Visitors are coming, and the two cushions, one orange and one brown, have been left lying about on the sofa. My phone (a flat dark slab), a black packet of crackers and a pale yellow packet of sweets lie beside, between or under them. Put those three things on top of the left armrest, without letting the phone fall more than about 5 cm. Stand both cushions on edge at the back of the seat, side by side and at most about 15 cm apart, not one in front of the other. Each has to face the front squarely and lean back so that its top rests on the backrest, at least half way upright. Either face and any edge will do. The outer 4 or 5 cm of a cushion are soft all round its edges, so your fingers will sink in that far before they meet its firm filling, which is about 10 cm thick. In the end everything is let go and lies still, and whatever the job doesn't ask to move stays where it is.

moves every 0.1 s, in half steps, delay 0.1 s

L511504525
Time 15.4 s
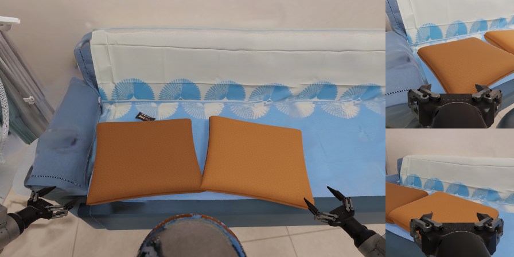C553 R609692327462526589592497540102e582707200 L391696326532559574592500460102e392665185

L521506550
L545510584498496500500e435480559
L555514609494488499500e418472583
L567524612490484499500
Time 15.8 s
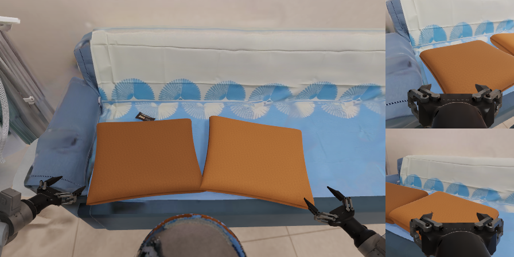C553 R609692327462526589592497540102e582707200 L394698339528560575594499466102e385663194

L564520614490482501500
L565524610488480501500e413434655
L561526610486476501500
L559528609486474501500
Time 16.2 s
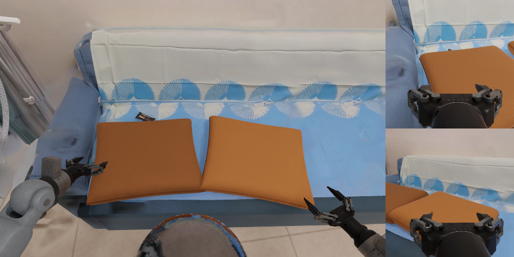C553 R609692327462526589592497540102e582707200 L408702366513566574599496486102e367650228

L552522615488472501500
L550526616486472501500
L546528618486470501500
L544530618486470501500
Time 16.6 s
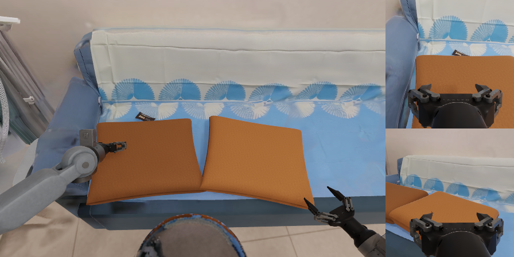C553 R609692327462526589592497540102e582707200 L419707390498573568600495508102e366636269

L542530618486470501500
L540530621488470501500
L540534623490470501500
L538540621490472501500
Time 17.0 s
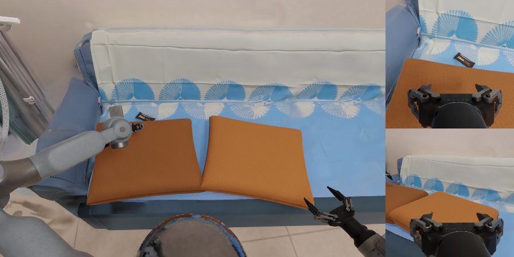C553 R609692327462526589592497540102e582707200 L428713410486579560596497527102e381630300

L534546619492476501500
L527558614494480501500
L523570608494484501500
L510568577498490500500e585564550
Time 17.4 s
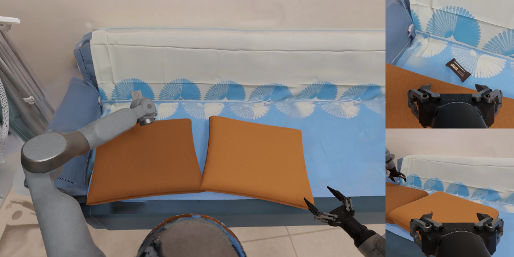C553 R609692327462526589592497540102e582707200 L438725436477582552591499541102e405636323

L499558550500494500500e553554527
L492536521
L499512506
hold
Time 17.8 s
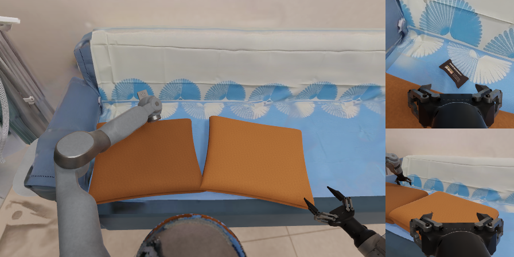C553 R609692327462526589592497540102e582707200 L438732442476582552590499543102e415643329

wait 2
L495508513502498502500
L492518521506496503500
L487534533509494505500
L480546542509492507500
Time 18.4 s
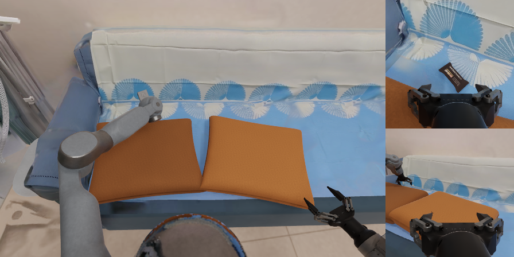C553 R609692327462526589592497540102e582707200 L437734446474580554589499545102e418646330

L475548547511490507500
L473546547511490507500
L476546537509492505500
L480544526507494505500
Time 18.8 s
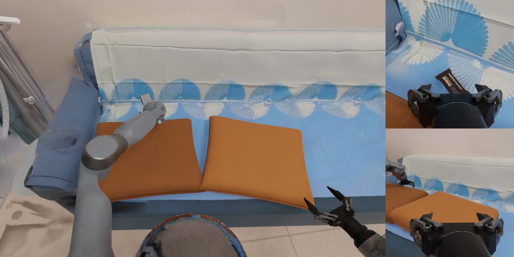C553 R609692327462526589592497540102e582707200 L433744456467574559587499550102e431655332

L483542514502496504500
L488540505
L490530503
L492524501
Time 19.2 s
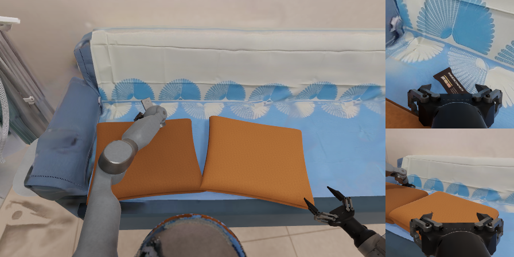C553 R609692327462526589592497540102e582707200 L431752458465573559586499551102e438662333

L498516500
L498512498
L500506500500500500460
L500502500500500500460
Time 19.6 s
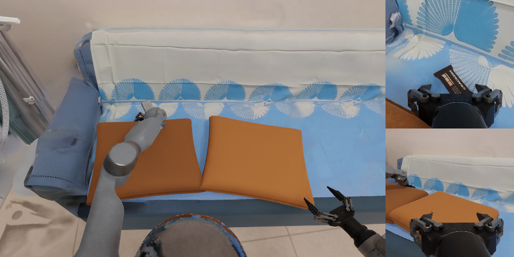C553 R609692327462526589592497540102e582707200 L431754458465573559586499552093e441665332

L502502500500500500460
L502502500500500500460
L502502498500500500460
L502502498500500500460
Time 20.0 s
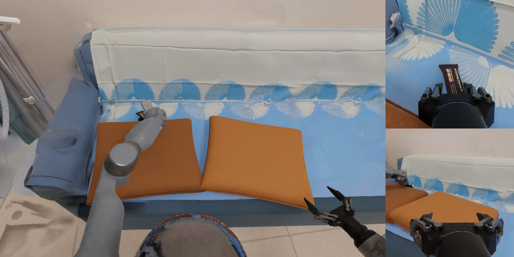C553 R609692327462526589592497540102e582707200 L431754458465572560586499552045e441665332

L500504498498502500460
L500504498498500500460
L500504496498500500460
L502504496e502494502
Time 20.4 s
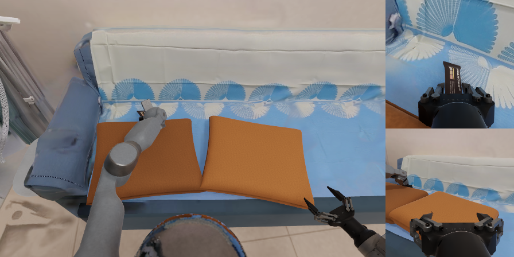C553 R609692327462526589592497540102e582707200 L431753459465572560586499551041e441665332

L502506496
L500506496
L500506496
L502506496
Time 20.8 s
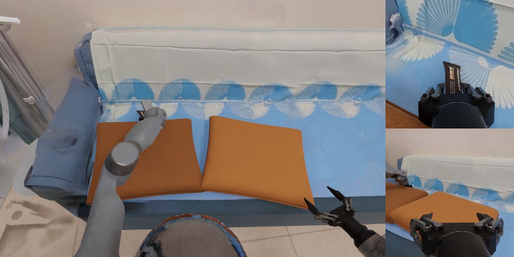C553 R609692327462526589592497540102e582707200 L431753459465572560586499551040e441664333

L502506496
L500506496
L500506496
L502506496
L502506496
L500506496
L500506496
L502506496
L502506496
L500506496500500500527
L500506496500500500527
L500506496498500500524
L500502498498500500508
hold
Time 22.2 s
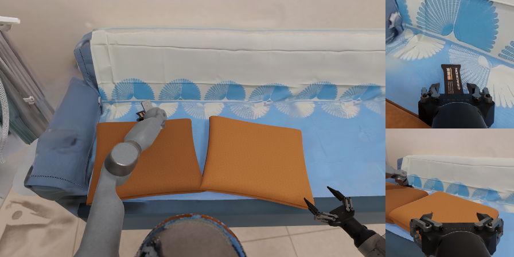C553 R609692327462526589592497540102e582707200 L431754458465573559586499551066e441664333

hold
hold
hold
L502500498500500500460
L500500498500500500460
